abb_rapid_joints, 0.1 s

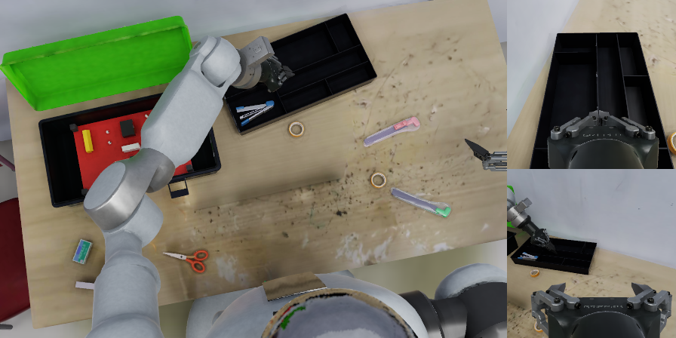R joints -108 65 84 113 15 -26 -66, 304 -453 255, 76 33 -57, 39 -92 -1, 102. L joints 20 -86 34 -40 -11 21 44, 565 -149 24, 11 -61 -78, -98 -18 0, 2. Camera 95 49 1343, 20 -4 -98, -21 -98 0
T_ROB_R: MoveAbsJ [-107.7,64.8,84.1,113.0,14.7,-26.1,-65.6], vmax, fine, tool0;
T_ROB_R: g_MoveTo 101.8;
T_ROB_L: MoveAbsJ [20.2,-85.7,33.7,-40.2,-10.7,20.6,44.4], vmax, fine, tool0;
T_ROB_L: g_MoveTo 2.4;

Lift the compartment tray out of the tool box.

T_ROB_L: MoveAbsJ [20.3,-85.8,33.7,-40.0,-10.7,20.4,44.3], vmax, fine, tool0;
T_ROB_L: g_MoveTo 30.0;
